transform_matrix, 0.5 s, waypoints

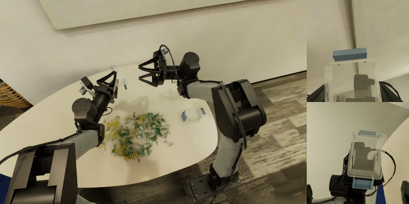R 432 -44 255, 20 98 7, 29 1 -96, 97. L 447 67 241, 78 -60 17, -24 -3 97, 54. Camera 12 27 701, 52 -14 -84, -27 -96 0
right matrix: 0.935 0.292 0.200 0.432 -0.212 0.009 0.977 -0.044 0.283 -0.956 0.070 0.255; gripper: 0.097
left matrix: 0.581 -0.237 0.778 0.447 0.796 -0.032 -0.604 0.067 0.169 0.971 0.170 0.241; gripper: 0.054

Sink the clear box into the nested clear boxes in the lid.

right matrix: 0.936 0.277 0.219 0.439 -0.230 0.010 0.973 -0.032 0.267 -0.961 0.073 0.251; gripper: 0.098
left matrix: 0.580 -0.282 0.764 0.443 0.793 -0.018 -0.609 0.068 0.186 0.959 0.213 0.252; gripper: 0.048
